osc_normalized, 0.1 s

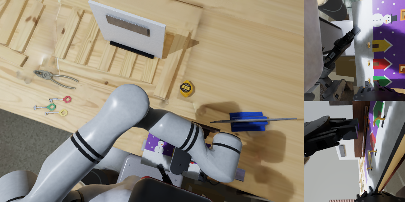R 112 -1 28, 69 72 2, 1 1 -100, 5. L 155 -139 76, -16 -16 -97, 99 -1 -16, 17. Camera 173 51 794, 21 7 -97, 32 -95 0

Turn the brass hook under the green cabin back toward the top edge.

[0.000, 0.000, 0.000, 0.000, 0.000, 0.000, 1.00, -0.008, -0.017, -0.001, 0.000, 0.000, 0.000, 0.51]
